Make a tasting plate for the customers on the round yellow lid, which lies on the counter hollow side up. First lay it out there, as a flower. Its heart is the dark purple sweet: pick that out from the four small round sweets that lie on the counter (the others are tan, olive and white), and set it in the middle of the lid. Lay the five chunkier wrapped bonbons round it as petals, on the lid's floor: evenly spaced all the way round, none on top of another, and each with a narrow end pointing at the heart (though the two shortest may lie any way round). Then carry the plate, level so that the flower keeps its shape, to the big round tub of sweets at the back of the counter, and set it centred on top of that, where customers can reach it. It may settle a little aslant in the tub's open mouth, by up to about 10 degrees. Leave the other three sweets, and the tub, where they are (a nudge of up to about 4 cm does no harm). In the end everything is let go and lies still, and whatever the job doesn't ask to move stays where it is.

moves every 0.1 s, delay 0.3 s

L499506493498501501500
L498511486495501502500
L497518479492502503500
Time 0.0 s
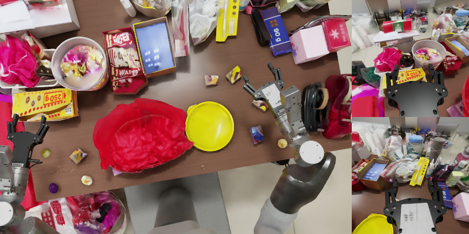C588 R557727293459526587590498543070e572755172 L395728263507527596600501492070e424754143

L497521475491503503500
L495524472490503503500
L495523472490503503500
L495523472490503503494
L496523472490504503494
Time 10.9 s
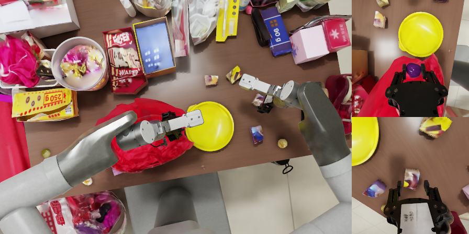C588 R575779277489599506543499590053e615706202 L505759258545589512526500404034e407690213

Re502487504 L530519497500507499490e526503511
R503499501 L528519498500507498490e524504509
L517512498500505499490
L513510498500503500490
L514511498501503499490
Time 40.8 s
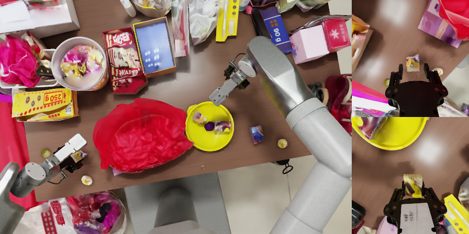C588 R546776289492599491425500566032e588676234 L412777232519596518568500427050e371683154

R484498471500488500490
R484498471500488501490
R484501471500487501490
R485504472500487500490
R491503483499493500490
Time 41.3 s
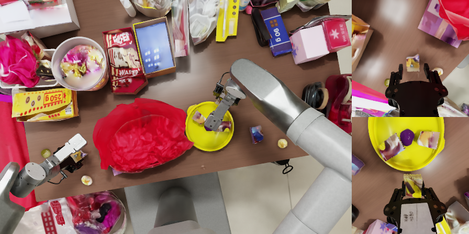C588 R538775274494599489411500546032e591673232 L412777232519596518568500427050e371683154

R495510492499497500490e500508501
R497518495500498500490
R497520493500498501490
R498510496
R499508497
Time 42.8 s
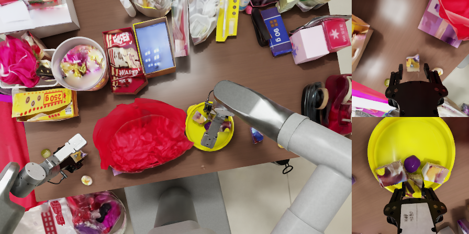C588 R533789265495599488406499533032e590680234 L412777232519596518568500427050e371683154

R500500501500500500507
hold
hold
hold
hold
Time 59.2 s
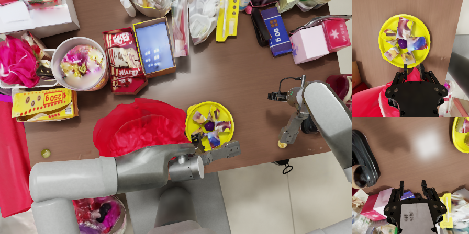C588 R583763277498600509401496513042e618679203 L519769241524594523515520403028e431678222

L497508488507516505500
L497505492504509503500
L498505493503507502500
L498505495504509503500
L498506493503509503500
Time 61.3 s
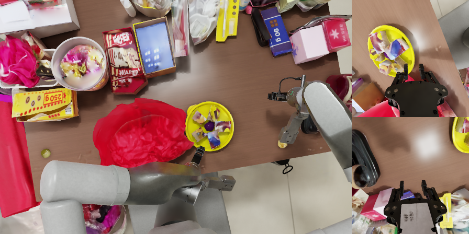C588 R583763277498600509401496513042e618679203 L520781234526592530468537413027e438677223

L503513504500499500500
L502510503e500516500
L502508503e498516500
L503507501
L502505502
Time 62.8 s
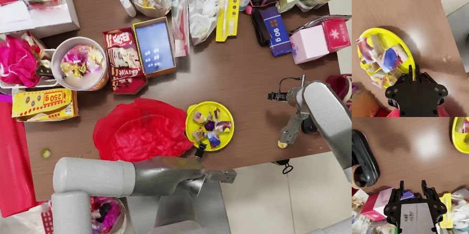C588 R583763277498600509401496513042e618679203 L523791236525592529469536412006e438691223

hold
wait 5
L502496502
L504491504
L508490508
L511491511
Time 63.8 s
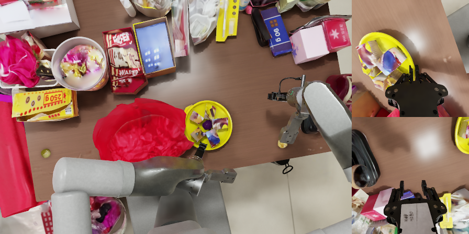C588 R583763277498600509401496513042e618679203 L523791236526592529469536412005e439690223

L510485511
L508478510e501494500
L504471509e496491500
L502468506
L500466505
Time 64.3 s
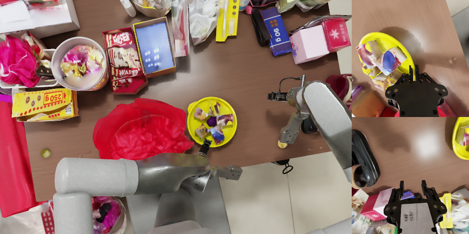C588 R583763277498600509401496513042e618679203 L527784240526592529469536412005e440686224

L500466504
L499466505
L499466505
L498467506
L497467506
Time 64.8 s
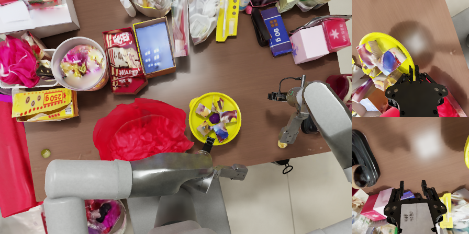C588 R583763277498600509401496513042e618679203 L527768242526592528469536412005e437677223

L492468507
L488469508
L483473510
L479477511
L475482512
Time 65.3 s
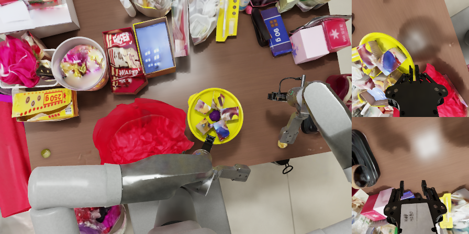C588 R583763277498600509401496513042e618679203 L524752244526592528469536412005e432666220

L472487512e480480487
L470492512e479483487
L469494512
L469495511
L469496511
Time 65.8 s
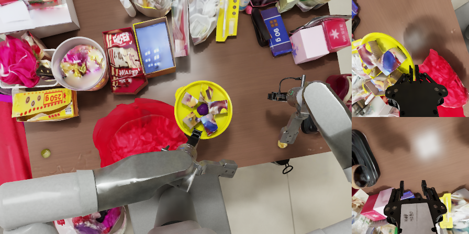C588 R583763277498600509401496513042e618679203 L512744249527592529469536412005e422657215

L469496511
L469496511
L469496511
L469496511
L469496511e479503487
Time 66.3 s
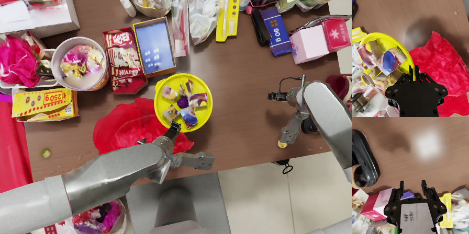C588 R583763277498600509401496513042e618679203 L497742254526592529469536412005e411654208

L470496511e479505488
L471497510
L470497511
L469496512
L469496512
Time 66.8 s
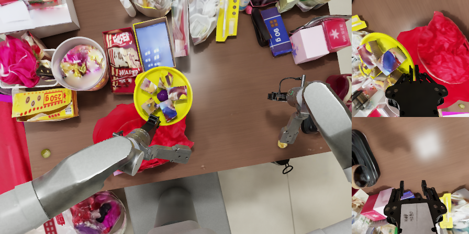C588 R583763277498600509401496513042e618679203 L482741259526592529468536412005e401653201

L469496512
L469496512
L469497512
L469498512e486510490
L469500512e487511491
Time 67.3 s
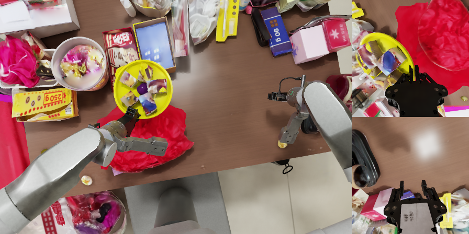C588 R583763277498600509401496513042e618679203 L467739264526592529468536412005e394654194

L471501512
L470502512
L470503512
L470504512
L470505512
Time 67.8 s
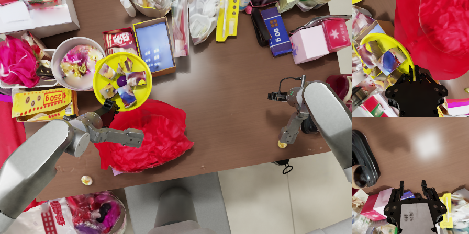C588 R583763277498600509401496513042e618679203 L452739270526592529468537413005e388658190

L470506513
L471507513e494513499
L471508513e494513499
L473508512
L472507512
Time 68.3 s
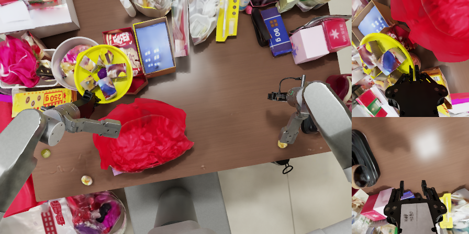C588 R583763277498600509401496513042e618679203 L437741276526592529468537413005e386661188

L473507511
L482506508
L486505506
L487504506
L487504506
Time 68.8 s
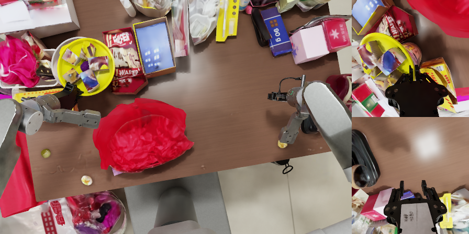C588 R583763277498600509401496513042e618679203 L425745281526592529469537412005e384665188

L489503505
L492503503
L493502503
L494502503
L494502503
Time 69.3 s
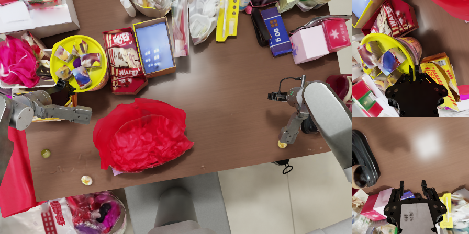C588 R583763277498600509401496513042e618679203 L420746284526592529469537412005e384666189

L494503503
L494502502
L497501501
hold
hold
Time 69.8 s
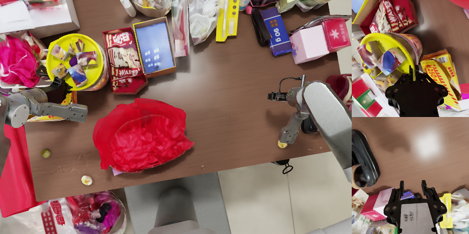C588 R583763277498600509401496513042e618679203 L417747285526592529469537412005e385667190

hold
L500503501
L501506501
L501505501
L500505500
L500506501
L500505500
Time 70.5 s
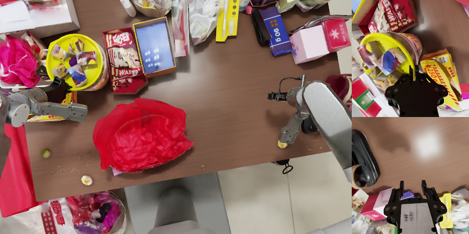C588 R583763277498600509401496513042e618679203 L417748285526592529469536412005e385667190

L500504500
L500505501
L500506501
L500505500
L501504500
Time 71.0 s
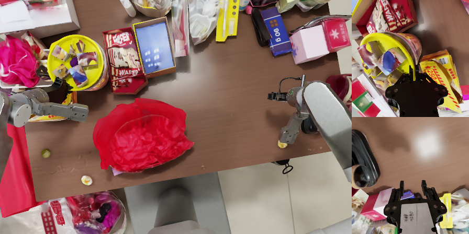C588 R583763277498600509401496513042e618679203 L417751285526592529469537412005e385668191

L501504500
L500504500
L500503501
L500503501
L501504500
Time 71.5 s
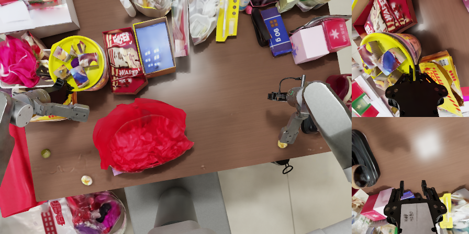C588 R583763277498600509401496513042e618679203 L417753285526592529469537412005e385669191

L501504499
L500505499
L500500500
L500500500
hold
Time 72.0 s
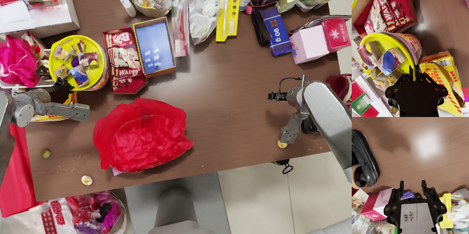C588 R583763277498600509401496513042e618679203 L417754286526592530469537412005e385669191

hold
hold
L500500500500500500514
L500500500500500500506
hold
hold
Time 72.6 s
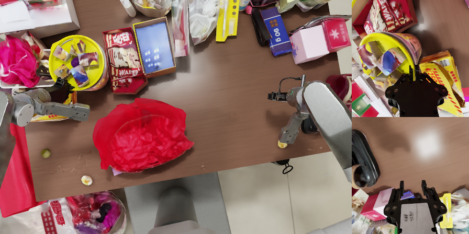C588 R583763277498600509401496513042e618679203 L417754286526592530469537412007e385669192

hold
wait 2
L500500500500500500508
L500500500500500500508
L500500500500500500505
hold
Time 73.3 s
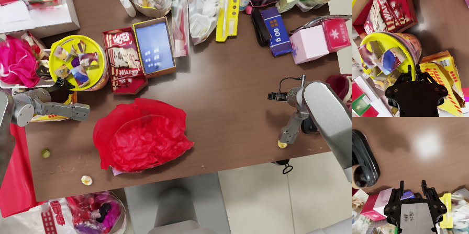C588 R583763277498600509401496513042e618679203 L417754286526592530469537412013e385669192

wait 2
L498494498
L497487496
L494479493
L493474492
L492469492
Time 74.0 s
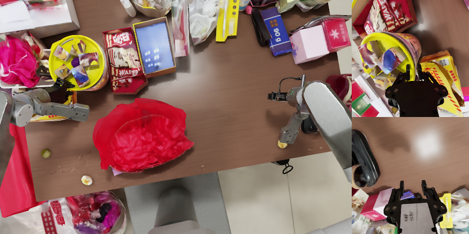C588 R583763277498600509401496513042e618679203 L416752285526592529469537412018e384668190

L492466491
L492466491501500500512
L492467492501500500512
L494473493501500499522
L495478495501500499516
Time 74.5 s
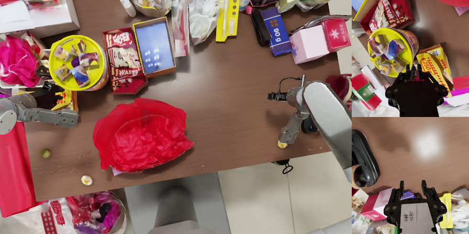C588 R583763277498600509401496513042e618679203 L412737280526592529469536412022e382664184

L497489497501500500510
L499495500
hold
hold
hold
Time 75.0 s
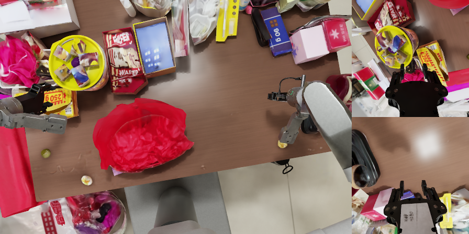C588 R583763277498600509401496513042e618679203 L410729278526592530469537412044e380662179

hold
hold
hold
hold
hold
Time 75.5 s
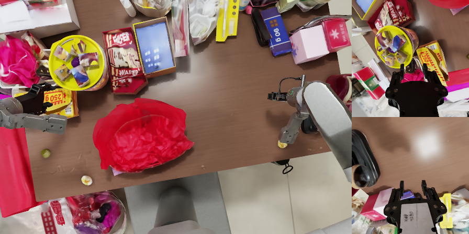C588 R583763277498600509401496513042e618679203 L410729278526592530469537412044e380662179

hold
hold
hold
hold
hold
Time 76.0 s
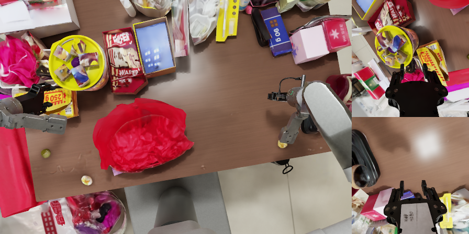C588 R583763277498600509401496513042e618679203 L410729278526592530469537412044e380662179

done
